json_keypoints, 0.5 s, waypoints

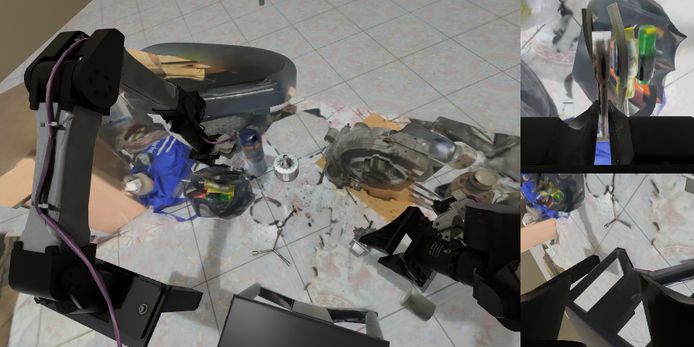R 227 -146 285, 35 61 -71, -24 -67 -70, 76. L 396 348 192, -5 -33 -94, -100 -1 5, 10. Camera 83 -15 821, 43 27 -86, 29 -94 -15
{"right": {"points": [185.6, -219.9, 370.1, 238.9, -113.9, 318.7, 215.8, -178.7, 251.3]}, "left": {"points": [401.5, 388.4, 305.4, 381.0, 348.2, 193.2, 410.8, 348.5, 191.6]}}

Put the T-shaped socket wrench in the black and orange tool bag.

{"right": {"points": [184.2, -219.0, 370.1, 238.3, -113.9, 317.8, 215.0, -179.0, 251.1]}, "left": {"points": [389.0, 388.7, 268.5, 370.0, 348.2, 156.7, 389.9, 349.5, 154.7]}}
